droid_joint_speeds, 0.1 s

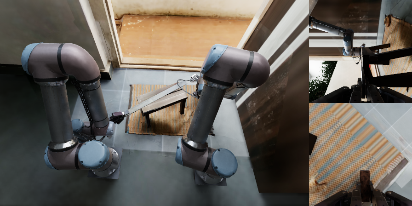R joints 75 -48 116 -159 -90 120, 549 -282 50, 0 0 -100, 73 -69 0, 18. L joints 93 -47 158 -111 -211 91, 293 203 206, 57 -82 0, 0 0 -100, 7. Camera -133 19 1153, 47 2 -88, 6 -100 1

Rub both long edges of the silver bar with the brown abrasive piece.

[0.12, -0.57, -0.07, 0.64, 0.00, -1.38, 1.00, 0.00, 0.00, 0.00, 0.00, 0.00, 0.00, 1.00]
